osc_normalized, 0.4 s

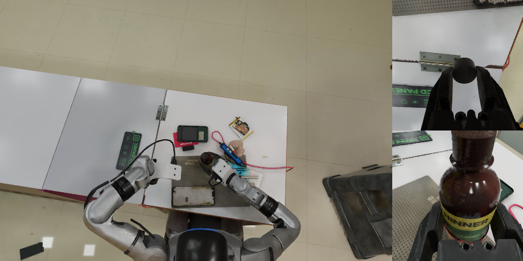R 318 -14 73, 64 71 -30, 76 -63 15, 48. L 241 173 85, -3 -7 -100, -100 -2 3, 26. Camera 74 36 1017, 35 -1 -94, 2 -100 2

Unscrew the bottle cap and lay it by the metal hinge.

[-0.442, -0.252, 0.078, 0.128, 0.059, -0.059, 0.29, 0.052, -0.104, -0.237, 0.080, 0.014, -0.172, 0.65]
